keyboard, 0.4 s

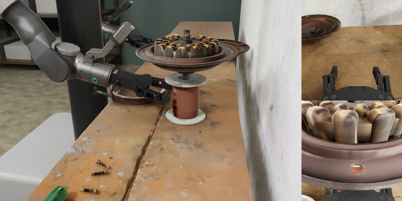R 32 267 688, 95 27 -16, -17 0 -99, 72. L -5 258 1147, 91 28 -31, -33 1 -94, 72. Camera 330, -1 39 92, 100 3 0

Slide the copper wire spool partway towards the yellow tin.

R> d14 s3
